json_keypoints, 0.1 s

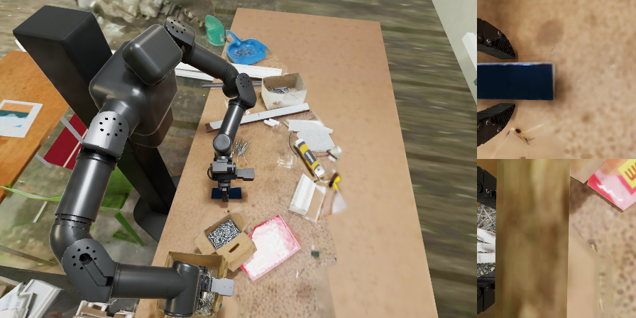R 292 -479 41, 1 0 -100, 13 -99 0, 87. L 268 -58 12, 1 0 -100, 26 -97 0, 72. Camera 448 -538 1126, -13 52 -85, 97 24 0
{"right": {"points": [291.1, -479.3, 161.4, 284.9, -426.0, 41.5, 298.9, -532.0, 41.4]}, "left": {"points": [267.7, -58.8, 131.9, 280.4, -102.9, 11.8, 256.6, -14.0, 11.9]}}

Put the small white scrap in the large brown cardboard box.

{"right": {"points": [291.1, -479.5, 189.0, 284.9, -426.0, 69.1, 299.0, -532.5, 68.9]}, "left": {"points": [267.6, -54.9, 158.7, 280.2, -99.1, 38.6, 256.5, -10.2, 38.7]}}
